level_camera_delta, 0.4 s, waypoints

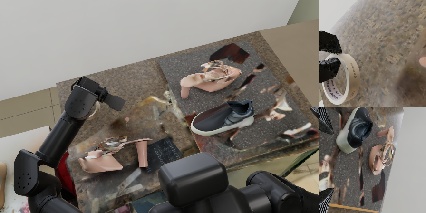R 546 774 536, -59 58 56, 70 1 72, 95. L -293 936 651, -23 88 42, -42 30 -86, 9. Camera 1017, 0 84 55, 100 0 0

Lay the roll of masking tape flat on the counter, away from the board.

L502527492484525532491
